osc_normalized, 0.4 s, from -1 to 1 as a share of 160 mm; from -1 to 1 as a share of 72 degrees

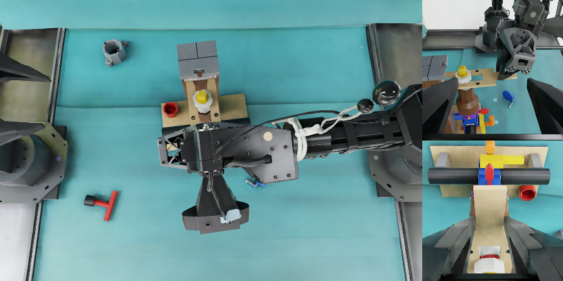R -13 13 235, 28 4 -96, -12 99 0, 23. L 1 230 405, 0 -99 -14, -100 0 0, 60. Camera -158 -3 784, 26 2 -96, 0 -100 -2

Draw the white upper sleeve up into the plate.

[-0.038, -0.011, 0.017, 0.012, -0.018, 0.003, 1.00, 0.000, 0.000, 0.000, 0.000, 0.000, 0.000, -0.79]
